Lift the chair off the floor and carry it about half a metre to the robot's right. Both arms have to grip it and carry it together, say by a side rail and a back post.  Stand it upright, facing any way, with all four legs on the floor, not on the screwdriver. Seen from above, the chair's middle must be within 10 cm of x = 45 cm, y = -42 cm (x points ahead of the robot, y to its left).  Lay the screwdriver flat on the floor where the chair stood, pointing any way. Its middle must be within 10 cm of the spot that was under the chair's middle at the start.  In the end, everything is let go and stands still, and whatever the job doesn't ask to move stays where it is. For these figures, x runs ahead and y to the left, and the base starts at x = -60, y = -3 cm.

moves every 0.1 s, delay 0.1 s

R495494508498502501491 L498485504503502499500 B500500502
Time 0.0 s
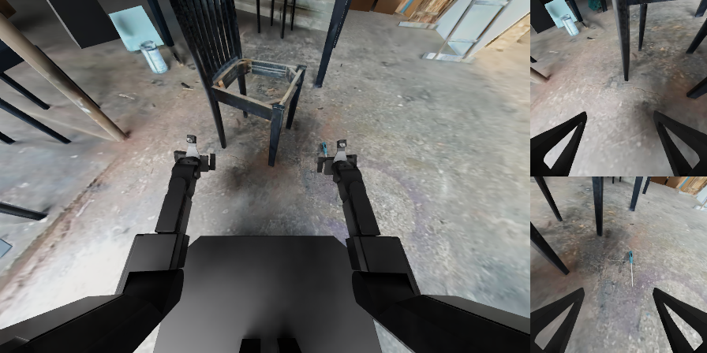C560 R576634349510552585599483499099e580611232 L434633351489553584599516503099e430611233

R490488516497504502491 L500471508506505497500
R485479524500504503495 L494462510508504498500
R480480525500503504500 L491457513509503498500
R481486521497503503500 L495455514509505497500
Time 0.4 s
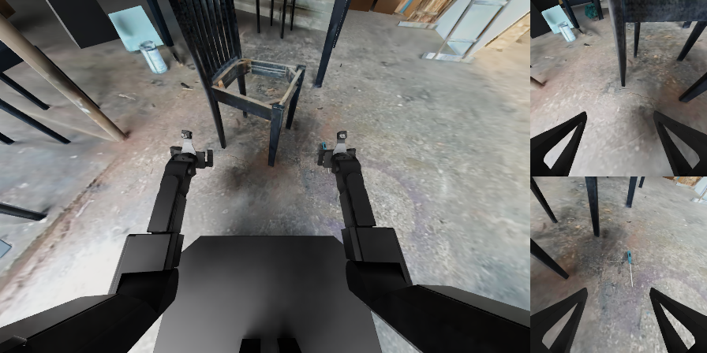C560 R575629354514556582599485493090e577611238 L434625352496549587599511498099e427610233

R481488521497503503500 L494456513509505498500
R479485523498503503500 L492457513509504498500
R479486522497503503500 L494458512508504498500
R479486522497503503500 L495458512508504498500
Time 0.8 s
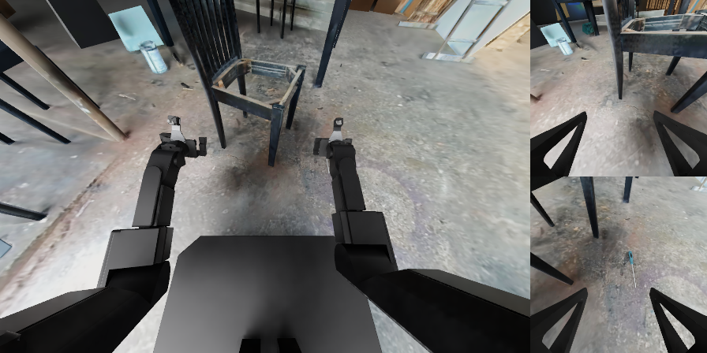C560 R571624362517561577599489487090e571610248 L432611357505539592599507492099e422607237

R480486522497503503500 L494458512509504498500
R479486522497503503500 L493458512509504498500
R480486521497503503500 L494459511508504498500
R479486522497502503500e491487529 L494458511508504498500
